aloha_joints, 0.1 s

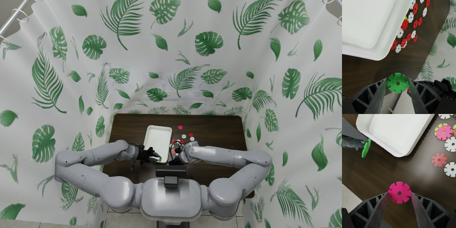R joints -30 -40 -2 -126 132 31 -51, 241 0 120, -1 41 -91, 42 -83 -37, 31. L joints 6 -22 41 -107 -154 33 -3, 274 94 118, 1 -82 -58, 39 -53 76, 31. Camera -122 -12 1320, 52 3 -85, 3 -100 -1
[0.111, -0.379, 0.720, -1.874, -2.684, 0.570, -0.057, 0.39, -0.532, -0.699, -0.042, -2.194, 2.305, 0.542, -0.891, 0.39]

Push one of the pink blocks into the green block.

[0.111, -0.379, 0.720, -1.874, -2.684, 0.570, -0.057, 0.31, -0.562, -0.709, -0.025, -2.240, 2.276, 0.475, -0.844, 0.31]
